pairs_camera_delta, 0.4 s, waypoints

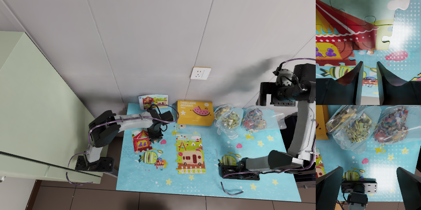R 507 -11 775, 2 -2 100, 100 3 -2, 87. L -14 210 988, -1 48 88, 98 -17 11, 21. Camera 1001, 1 -47 -88

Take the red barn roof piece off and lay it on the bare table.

R: position x=+0 y=+0 z=+0 | L: position x=+1 y=-1 z=+9 rotation rx=+0.5 ry=+0.7 rz=-0.9 grip=-1
